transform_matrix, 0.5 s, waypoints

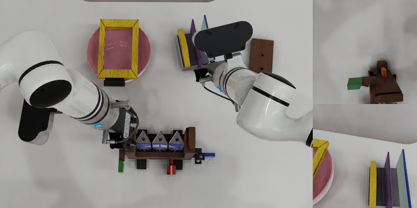R 484 -108 109, 48 12 -87, 28 -96 2, 10. L 326 54 175, -2 -27 -96, 100 -8 0, 36. Camera 165 5 950, 27 0 -96, 0 -100 0
right matrix: 0.831 0.275 0.483 0.484 0.251 -0.961 0.117 -0.108 0.496 0.024 -0.868 0.109; gripper: 0.010
left matrix: 0.077 0.997 -0.023 0.326 0.958 -0.080 -0.274 0.054 -0.275 -0.001 -0.962 0.175; gripper: 0.036

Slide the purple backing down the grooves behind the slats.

right matrix: 0.850 0.166 0.500 0.489 0.147 -0.986 0.079 -0.102 0.506 0.007 -0.862 0.103; gripper: 0.009
left matrix: 0.075 0.997 -0.023 0.326 0.958 -0.079 -0.275 0.054 -0.276 -0.002 -0.961 0.176; gripper: 0.035
